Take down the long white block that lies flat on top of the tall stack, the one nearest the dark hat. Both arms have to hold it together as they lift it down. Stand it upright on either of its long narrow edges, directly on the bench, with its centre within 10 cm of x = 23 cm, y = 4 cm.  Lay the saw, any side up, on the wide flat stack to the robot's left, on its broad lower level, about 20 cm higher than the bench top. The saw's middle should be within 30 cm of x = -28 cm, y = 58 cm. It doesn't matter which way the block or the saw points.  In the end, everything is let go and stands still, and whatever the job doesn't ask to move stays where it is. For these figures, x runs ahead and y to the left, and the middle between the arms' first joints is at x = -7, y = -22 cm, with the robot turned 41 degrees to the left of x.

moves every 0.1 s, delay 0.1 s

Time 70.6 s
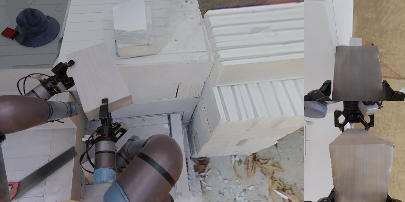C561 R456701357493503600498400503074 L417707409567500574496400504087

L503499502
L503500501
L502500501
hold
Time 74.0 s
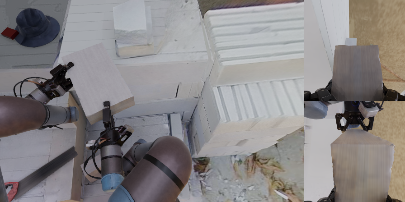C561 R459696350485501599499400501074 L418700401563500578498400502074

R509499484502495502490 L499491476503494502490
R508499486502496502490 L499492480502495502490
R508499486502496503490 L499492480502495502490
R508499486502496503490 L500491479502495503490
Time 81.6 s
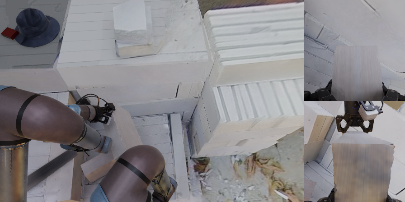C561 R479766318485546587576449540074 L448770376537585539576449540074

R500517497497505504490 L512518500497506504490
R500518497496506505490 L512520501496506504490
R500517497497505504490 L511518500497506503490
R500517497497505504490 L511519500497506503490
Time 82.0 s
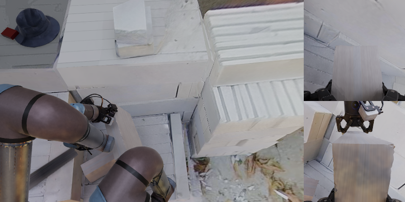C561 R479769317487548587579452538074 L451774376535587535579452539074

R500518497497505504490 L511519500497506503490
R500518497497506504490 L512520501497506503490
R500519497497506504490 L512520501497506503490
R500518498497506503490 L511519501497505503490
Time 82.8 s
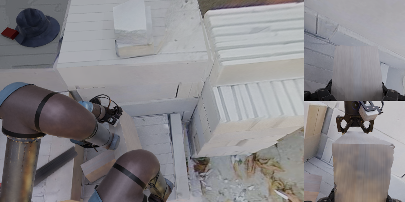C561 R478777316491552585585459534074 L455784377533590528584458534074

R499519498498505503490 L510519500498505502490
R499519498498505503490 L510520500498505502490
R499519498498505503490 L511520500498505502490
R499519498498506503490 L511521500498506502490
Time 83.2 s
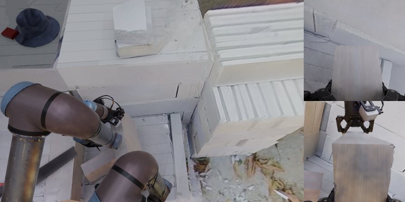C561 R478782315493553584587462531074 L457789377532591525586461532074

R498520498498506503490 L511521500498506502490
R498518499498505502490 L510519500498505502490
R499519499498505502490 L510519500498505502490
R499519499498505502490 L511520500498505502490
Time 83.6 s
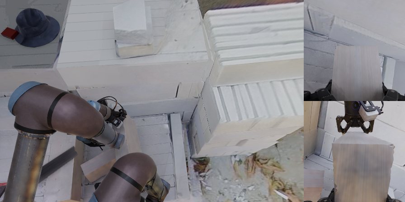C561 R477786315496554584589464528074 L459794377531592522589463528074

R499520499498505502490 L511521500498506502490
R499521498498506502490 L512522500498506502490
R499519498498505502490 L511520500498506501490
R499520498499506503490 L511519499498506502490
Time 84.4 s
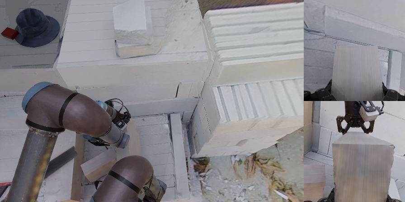C561 R477795314501557582593468521074 L464804377529594517592468521074

R500521498499506503490 L513518499499506502490
R500521497500506503490 L514518499500506502490
R501522497500507503490 L516518499500507503490
R501523497501507504490 L517518498501507503490
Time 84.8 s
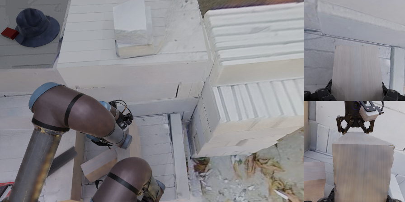C561 R476800313503557582594471517074 L467808377528595515594470517074

R501520497501506503490 L515515498501506503490
R501521497501507503490 L516514498501507503490
R502521496502507504490 L518513497502507503490
R503522496502508504490 L520513497502508503490
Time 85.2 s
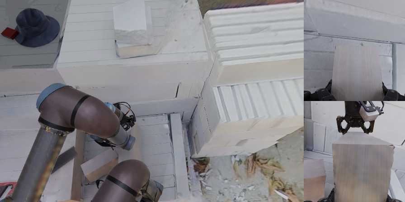C561 R477804312506557582596473511074 L470813377526596514595473512074

R503521496502507504490 L519512497502507503490
R504521495503508504490 L521510496503507504490
R504520495504508505490 L522508496504508504490
R505520495505508505490 L523507495505508504490
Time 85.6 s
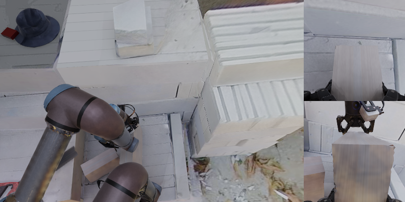C561 R477809311509556583597477505074 L474816376523596514597476505074

R505517495504507504490 L520505496504507503490
R505517495505507504490 L521503495505507503490
R505516495505507504490 L521502494505507504490
R506517495506507505490 L523502494506507504490
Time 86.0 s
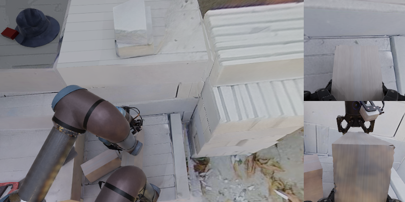C561 R478813310512553584598480498074 L479817375521596517598479499074

R505515495505506504490 L519501494505506503490
R506515495506506504490 L520501494505506503490
R506516495506506504490 L520501493506506503490
R507517495507506504490 L522500493506506504490
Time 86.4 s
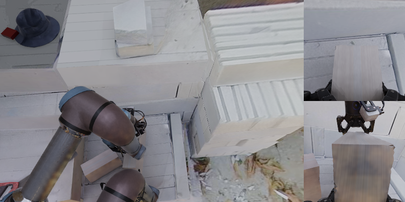C561 R479817309515549586598484492074 L484818374519596520598483492074

R506515496506505503490 L519500494505505503490
R506516496506505503490 L520500493506505503490
R506517496506505503490 L520501493506505503490
R507518495506505503490 L520502492506505503490
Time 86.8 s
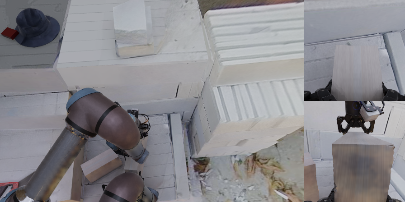C561 R480820308517545587598487487074 L488818373516596524598486487074

R506518495506505503490 L519502493506505503490
R506517496505505503490 L517503493506504502490
R505517497505504502490 L514503494505504502490
R505516497504503502490 L512504495504503501490
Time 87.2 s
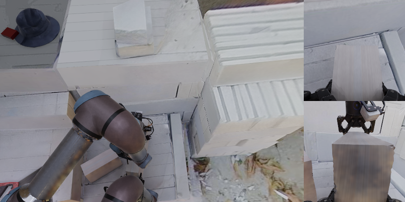C561 R482824307520542589598491482074 L492819371515595528598490483074

R504515498504503502490 L511504496504503501490
R504514498503502501490 L510504496503503501490
R504512498503502501490 L509504497503502501490
R504511498503502501490 L509503497503502501490
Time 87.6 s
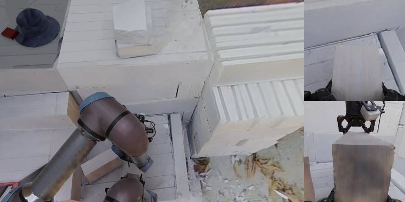C561 R482828307521539590598493480074 L495820370514594531598492480074

R504509499502502501490 L507503498
R503508499 L506503498
R503508499 L505503499
R503508499502501500490 L504503499
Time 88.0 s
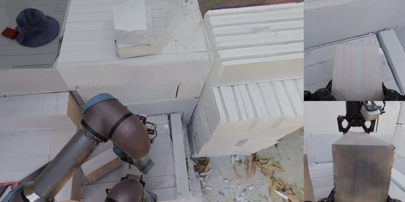C561 R483830306522538590597494478074 L496821369513594532597493479074

R503507499 L504503499501501499490
R502507499 L504502499
R502506500 L504502499
R502506500 L504502500
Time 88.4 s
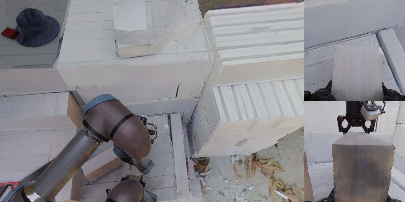C561 R483831306522537590597495478074 L497822369514593533597494478074

R502505500 L504502500501501500490
R502505500 L504502500
R502505500501501500490 L503501500
R502505499 L503501500
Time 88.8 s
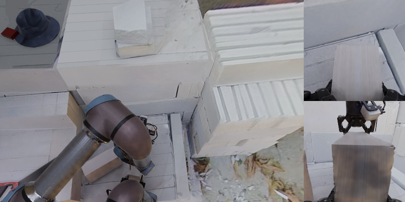C561 R483832306523537590597495478074 L497823369514593533597494478074

R502505499 L503501500
R503505499 L503501500
R503505499 L503501500501500500490
R503505500 L503501500
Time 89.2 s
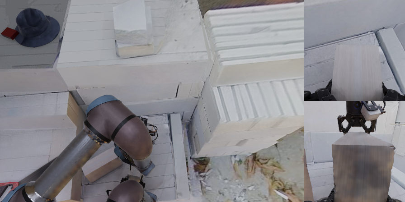C561 R483833306523536590597495477074 L497824369513593533597494477074

R503505500501501500490 L503501500
R502504500 L502501500
R502503500
R502502499
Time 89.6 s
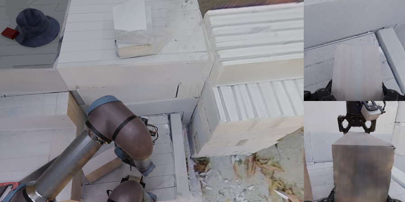C561 R483834306523536590597496477074 L498825368513593534597495477074

R502502500
R502501500
R502501500 L501498501
R502501500 L501498501
R502501500 L501498501
R503502500 L502499501
R503503500 L502500501
R503504500 L502501501
R503505499 L502502500501500499490
R503505500 L502502500
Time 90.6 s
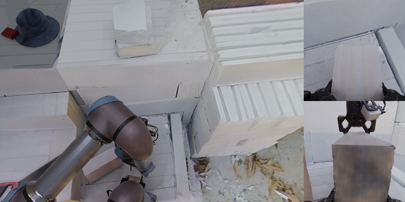C561 R483835306523536590597496477074 L498825368513593534597495477074

R502505500 L502502500
R502505500 L502502500
R502505500 L502502500
R502505500 L502502500
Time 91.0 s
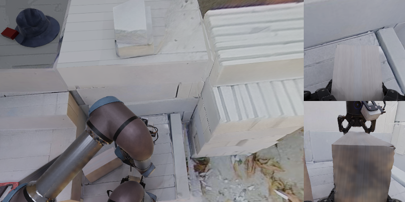C561 R483836306523536590597496477074 L498826368513593535597495477074

R502505500 L502502500
R502505500 L502502500
R502505500 L502502500
R502505500 L502502500
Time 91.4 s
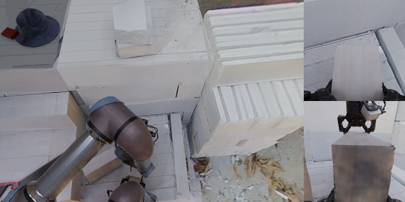C561 R483837306523536590597496477074 L498827368513593535597495477074

R502505500 L502502501
R502505500 L502503501
R502505500 L502503501
R502505500 L502503501
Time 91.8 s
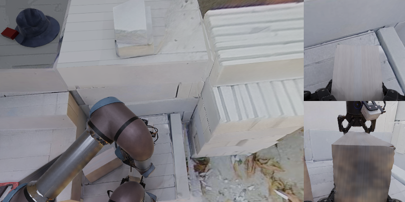C561 R483838306523536590597496477074 L498828368513593535597495477074

R502505500 L502503500
R502505500 L502502500
R502505500 L502502500
R502505500 L502502500
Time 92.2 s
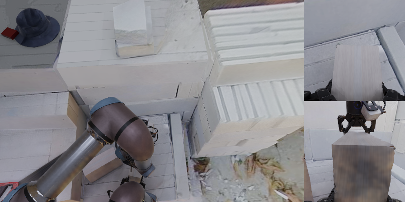C561 R483839306523536590597496477074 L498829368513593535597495477074

R502505500 L502503501
R502505500 L502503501
R502505500 L502503501
R502506500 L502503500
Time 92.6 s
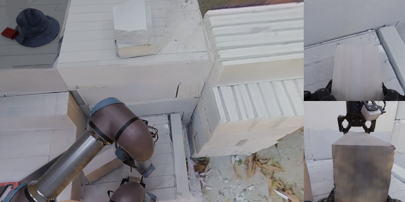C561 R483839306523535591597496476074 L498829368513593535597495477074

R500500500 L500500500
R500500500 L500500500
R500499499
hold
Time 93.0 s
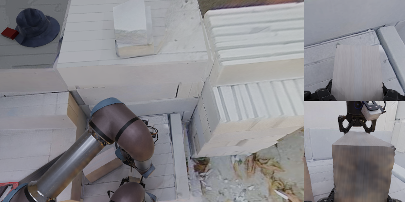C561 R483840306523535591597496476074 L498830368514593535597494477074

hold
hold
hold
hold
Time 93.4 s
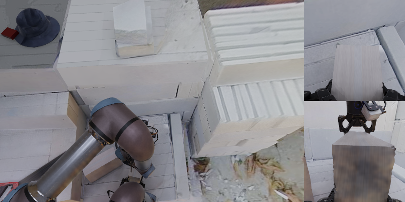C561 R483840306524535590597496476074 L498830368514593535597494477074

R501500499500500500515 L500500500500500500514
R501500499500500500515 L500500500500500500514
R501500499500500500515 L500500500500500500514
R501500499500500500515 L500500500500500500514
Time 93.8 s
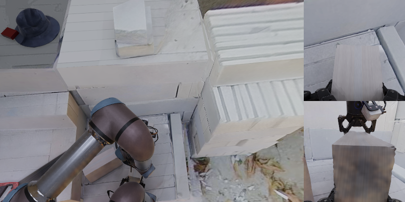C561 R483840306524535590597496476074 L498830368514593535597494477074

R501500499500500500515 L500500500500500500513
hold
hold
hold
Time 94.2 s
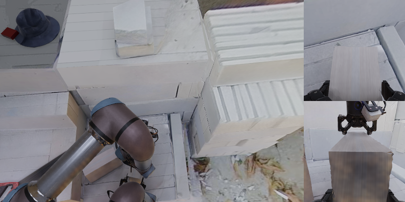C561 R483839306524535590597496476088 L498830368514593535597494477087

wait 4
R498488494 L500488502
R496476489 L499476503
R492454480 L499454506
R488436473 L498436509
R487423466 L498424510
